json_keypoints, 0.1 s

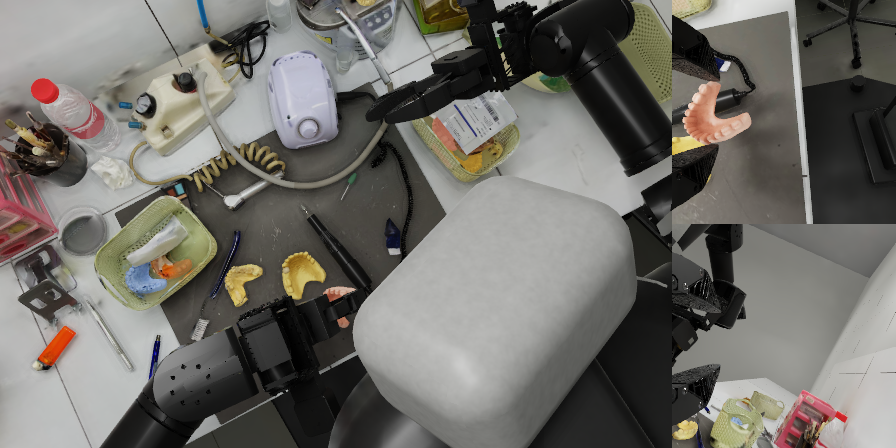R 352 -114 246, -1 98 18, 49 16 -86, 53. L 173 58 77, 1 -41 -91, 18 90 -40, 63. Camera 146 80 1064, 14 -8 -99, -51 -86 0
{"right": {"points": [352.9, -231.6, 223.5, 334.5, -119.6, 276.7, 369.8, -107.7, 214.5]}, "left": {"points": [171.8, 106.5, 186.5, 181.1, 95.0, 60.3, 165.8, 20.1, 93.5]}}

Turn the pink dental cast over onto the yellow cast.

{"right": {"points": [352.7, -225.5, 220.6, 334.7, -113.3, 273.3, 369.7, -101.7, 212.0]}, "left": {"points": [177.8, 128.9, 198.9, 187.6, 88.2, 81.4, 181.6, 32.4, 120.0]}}
